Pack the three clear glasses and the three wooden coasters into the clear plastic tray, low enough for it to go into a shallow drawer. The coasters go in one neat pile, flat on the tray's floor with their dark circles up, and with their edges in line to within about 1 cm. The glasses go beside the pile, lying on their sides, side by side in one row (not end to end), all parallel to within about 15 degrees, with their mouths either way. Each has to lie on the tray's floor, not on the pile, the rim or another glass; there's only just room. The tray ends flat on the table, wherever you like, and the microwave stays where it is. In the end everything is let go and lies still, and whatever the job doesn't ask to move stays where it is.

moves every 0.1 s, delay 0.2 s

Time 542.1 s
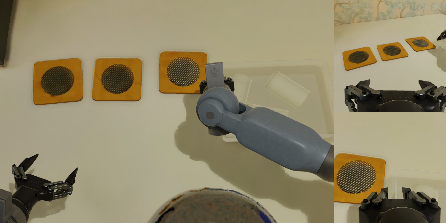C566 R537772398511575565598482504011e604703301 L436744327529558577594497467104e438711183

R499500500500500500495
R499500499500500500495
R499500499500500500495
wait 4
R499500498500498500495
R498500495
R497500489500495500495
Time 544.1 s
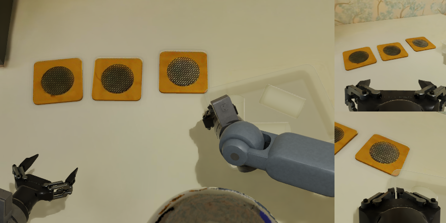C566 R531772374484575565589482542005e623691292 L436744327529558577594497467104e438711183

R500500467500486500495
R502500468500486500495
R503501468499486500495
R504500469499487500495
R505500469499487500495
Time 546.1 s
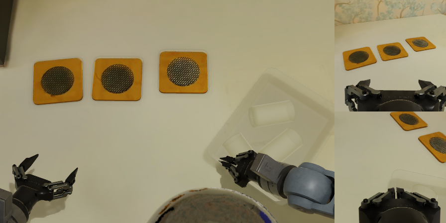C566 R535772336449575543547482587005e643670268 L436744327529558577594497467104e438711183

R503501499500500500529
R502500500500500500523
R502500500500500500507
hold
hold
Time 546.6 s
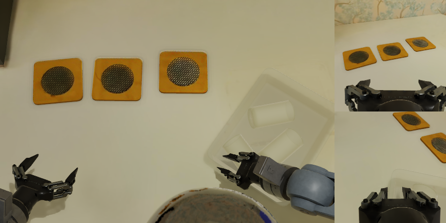C566 R536772335449575542545482587032e644669267 L436744327529558577594497467104e438711183

hold
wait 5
R503495498
R506491495
R513484499499498496512
R519480503498495492512
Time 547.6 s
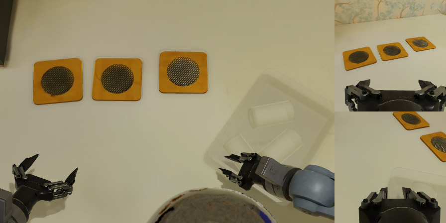C566 R538771334449575542546482587032e644667265 L436744327529558577594497467104e438711183

R526475520498491487535
R532477530497488483530
R535479547497485480540
R536485553494482477531
R537486559493481477521
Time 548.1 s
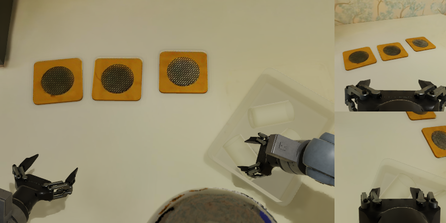C566 R552762341464590526522481596076e642659270 L436744327529558577594497467104e438711183

R539488559492481478508
R536490552492484481500
R531490545493487484500e466486544
R522493531495492489500e476494529
R513495521497495494500
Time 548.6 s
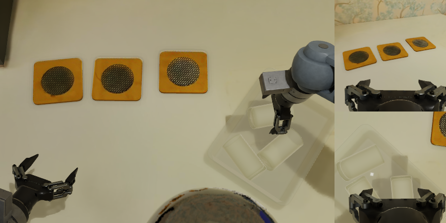C566 R569757365494600503482496598097e629650296 L436744327529558577594497467104e438711183

R507498510498497497500
R502499505
hold
hold
hold
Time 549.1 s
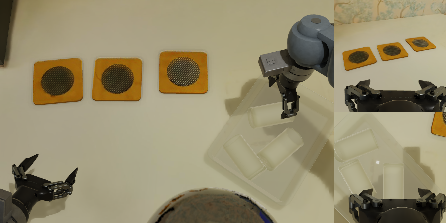C566 R572756370500600500478500598097e623648303 L436744327529558577594497467104e438711183

hold
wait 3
R500510500
R500520500
R501539497500502500500
R502551497
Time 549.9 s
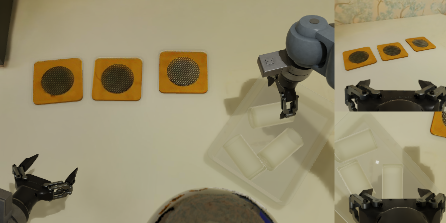C566 R572760371500600500478500598097e623650304 L436744327529558577594497467104e438711183

R502541495
R501525498499501500500
R500512502500501500483e499512500
R500509500500500500483e500510499
R499505499500500501460
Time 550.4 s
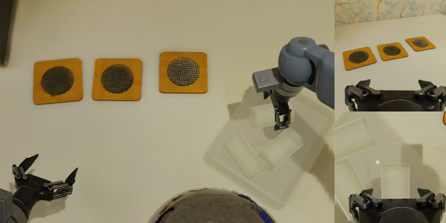C566 R573776370500600500480500598093e621658306 L436744327529558577594497467104e438711183

R500502500500500500461
R500500501501501500472
R500500501501501500484
R500500501500500501484
R500500500500500501484
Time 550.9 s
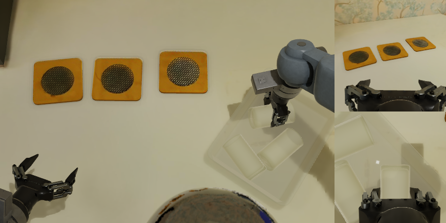C566 R572777370500600500481500598062e621660306 L436744327529558577594497467104e438711183

hold
hold
hold
hold
R499496500
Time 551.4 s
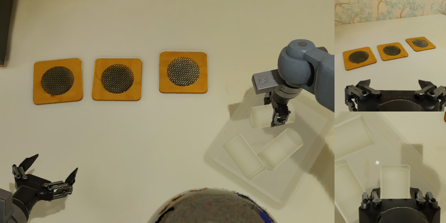C566 R573777370500600500481500598062e621659305 L436744327529558577594497467104e438711183

R499491500
R500479501
R500470502
R499464504502497502490
R498461503504494503490
R499465506507489507490
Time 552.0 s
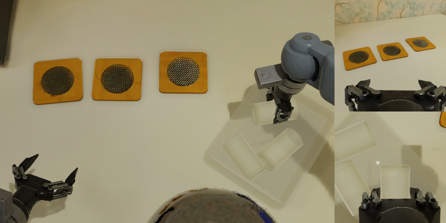C566 R572767370498600500479499598062e624656302 L436744327529558577594497467104e438711183

R497470509510484510490
R499481513515480512490e525506467
R496487516518476514490e524512466
R496497515519475514490
R496502517520476513490
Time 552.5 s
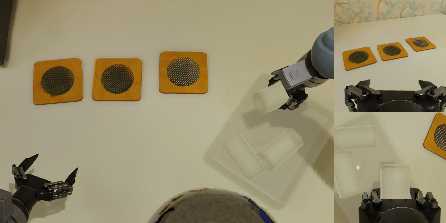C566 R571754376476595519452472583062e634653290 L436744327529558577594497467104e438711183

R498506514518481510490
R502508512516485507490
R501507507511490505490
R502506504507494503490
R501502503504497502490
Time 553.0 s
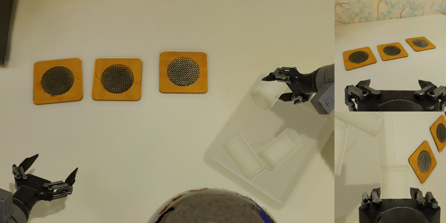C566 R569756382452581534436441549062e639659281 L436744327529558577594497467104e438711183

R502500501
R502498502
R501498502
R500499502
R500499502
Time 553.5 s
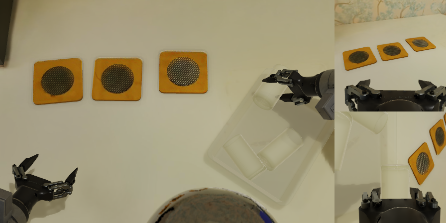C566 R569757382449579535436438545062e639660280 L436744327529558577594497467104e438711183

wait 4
R500509500
R500518500
R500537498
R500550498
R501542496
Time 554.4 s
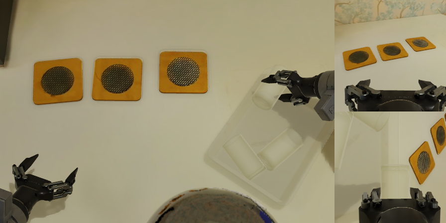C566 R569763384449578536436437544062e638662282 L436744327529558577594497467104e438711183

R503526498
R502512502
R501510499
R501507498499500499514
R500504499499500499510
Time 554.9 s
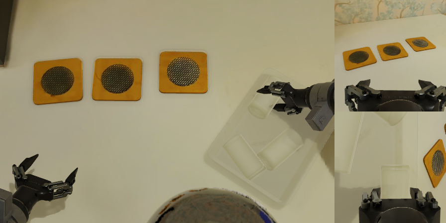C566 R569776383449578536436438545062e636667286 L436744327529558577594497467104e438711183

R500502499500500500507e500504498
R501502499e501504497
R502503498
R503503498
R502502498
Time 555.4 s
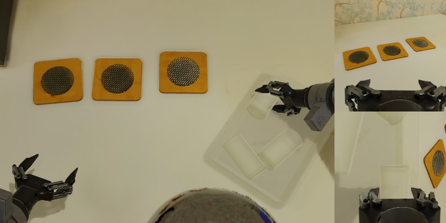C566 R568776383449578536436437545070e636668286 L436744327529558577594497467104e438711183

R501502498
R501501499
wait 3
R502497497
R505494496
R508484494
R510475493
R510467487498501498506
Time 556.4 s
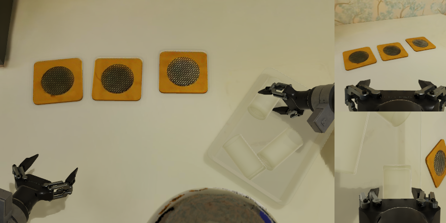C566 R572775381450579535435439545070e638666282 L436744327529558577594497467104e438711183

R508463482496502496506
R501465473492504492515
R498471464487506488512
R490478453483507484519
R491486447481509480513e496496510
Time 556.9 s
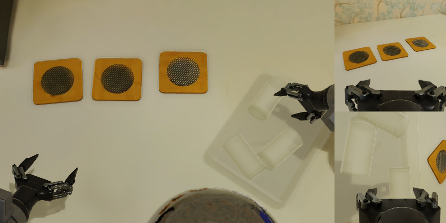C566 R578761368464590526433456559084e642659275 L436744327529558577594497467104e438711183

R488491451483507481508e493501517
R486492460487506485500
R491495473491504490500
R493496484495502494500
R497498493498501497500
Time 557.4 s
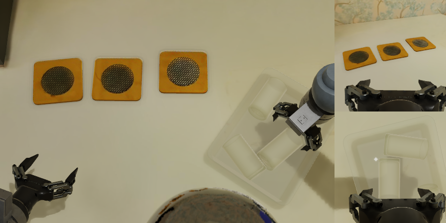C566 R577757345496600502435496576097e640656280 L436744327529558577594497467104e438711183

R496499499
R497499501
R497499501
R498499501
R498499501
R498499501
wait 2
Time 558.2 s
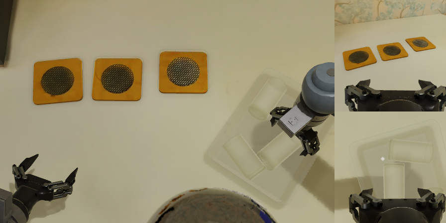C566 R576756343499600500436500577097e639656282 L436744327529558577594497467104e438711183

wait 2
R500510500
R500520500
R502539499499502499500
R502551500
R502541498
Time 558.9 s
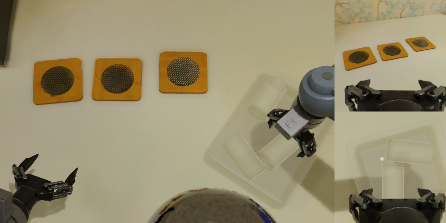C566 R575764344499600501437499577097e638658284 L436744327529558577594497467104e438711183

R503524498
R503513502500501500483
R502510500500501500483
R502506500500501500460
R501502500500500500461
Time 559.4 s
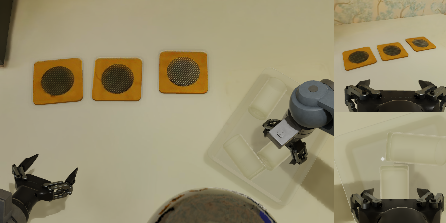C566 R576777344499600500438500578083e636663287 L436744327529558577594497467104e438711183

R501501501500500500472
R501501501500500500484
R501501501500500500484
R501501501500500500483
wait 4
R501496501
R501492501
R501481501
R500472501
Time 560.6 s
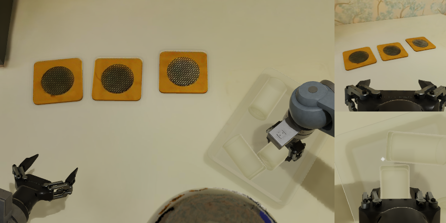C566 R576776343500600499438500578062e636662286 L436744327529558577594497467104e438711183

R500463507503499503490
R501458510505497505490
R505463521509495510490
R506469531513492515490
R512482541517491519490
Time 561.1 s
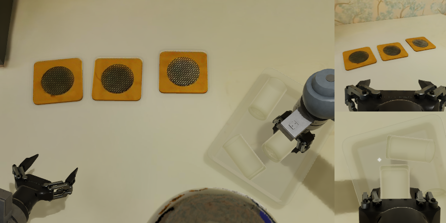C566 R576759348491599506434490574062e640658279 L436744327529558577594497467104e438711183

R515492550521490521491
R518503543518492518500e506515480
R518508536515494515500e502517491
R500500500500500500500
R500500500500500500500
